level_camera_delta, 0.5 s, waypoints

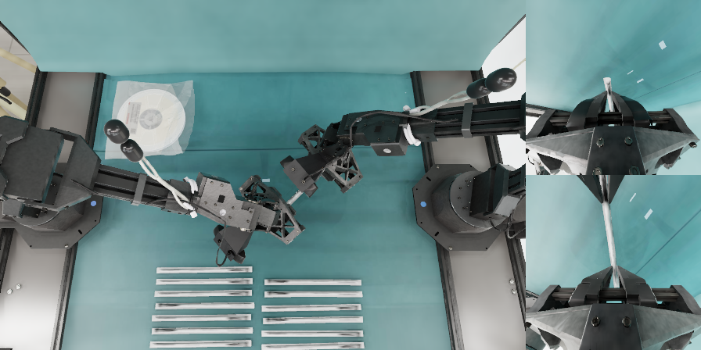R 132 735 233, -9 99 -6, -62 -1 79, 7. L 42 736 147, 31 92 25, -65 1 76, 7. Camera 796, 0 96 29, 100 1 0

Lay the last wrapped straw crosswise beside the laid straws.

R525509346499547499498 L496509400501551502498
